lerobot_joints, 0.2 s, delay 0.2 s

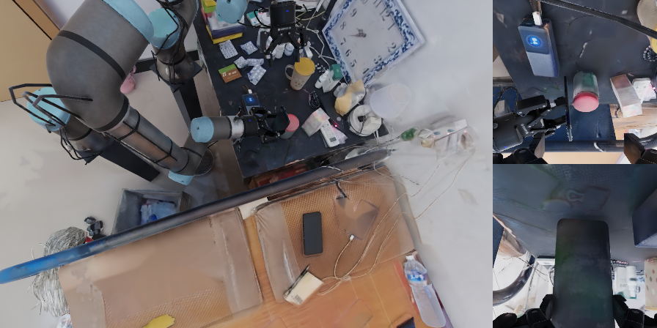R joints 111 -49 117 -222 -54 -20, 515 284 295, 47 80 -37, -87 48 -6, 69. L joints 116 -101 131 -148 -127 49, 409 391 427, 60 -38 -71, 53 85 0, 87. Camera 623 -97 1041, -12 24 -96, 73 68 8
{"right_j1.pos": 110.9, "right_j2.pos": -48.6, "right_j3.pos": 117.5, "right_j4.pos": -221.8, "right_j5.pos": -54.3, "right_j6.pos": -20.1, "right_grip.pos": 79, "left_j1.pos": 116.0, "left_j2.pos": -101.2, "left_j3.pos": 131.3, "left_j4.pos": -147.5, "left_j5.pos": -127.0, "left_j6.pos": 49.1, "left_grip.pos": 100}

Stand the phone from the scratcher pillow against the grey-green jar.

{"right_j1.pos": 111.2, "right_j2.pos": -48.0, "right_j3.pos": 116.7, "right_j4.pos": -221.8, "right_j5.pos": -54.6, "right_j6.pos": -19.9, "right_grip.pos": 34, "left_j1.pos": 116.0, "left_j2.pos": -101.2, "left_j3.pos": 131.3, "left_j4.pos": -147.5, "left_j5.pos": -127.0, "left_j6.pos": 49.1, "left_grip.pos": 100}
